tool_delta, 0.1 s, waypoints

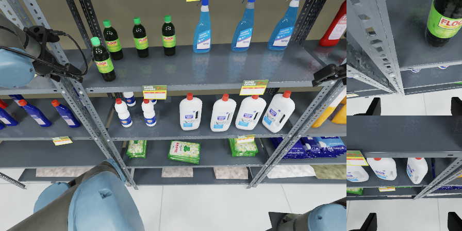R 486 360 445, 5 89 46, 100 -5 -2, 88. L -407 362 528, 5 88 48, 99 1 -12, 88. Camera 1227, -4 74 67, 100 5 0

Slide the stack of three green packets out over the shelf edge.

R492489516500500495500 L492514514502502504500
